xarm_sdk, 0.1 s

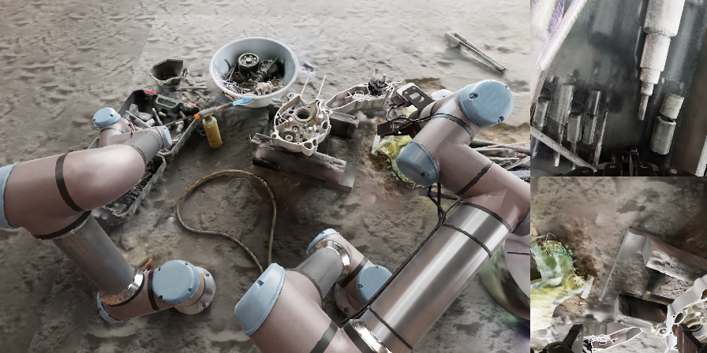R 373 -325 419, 49 2 -87, -3 100 1, 88. L 474 529 34, -2 -13 -99, 99 -13 0, 9. Camera -112 14 1028, 49 3 -87, 3 -100 -1
right.set_servo_cartesian([372.9, -325.0, 419.3, 179.2, 29.2, -178.8])
right.set_gripper_position(850)
left.set_servo_cartesian([473.7, 528.6, 34.4, -179.8, 7.6, 82.4])
left.set_gripper_position(91)

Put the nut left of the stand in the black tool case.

left.set_servo_cartesian([473.7, 528.6, 34.4, -179.8, 7.7, 82.3])
left.set_gripper_position(221)
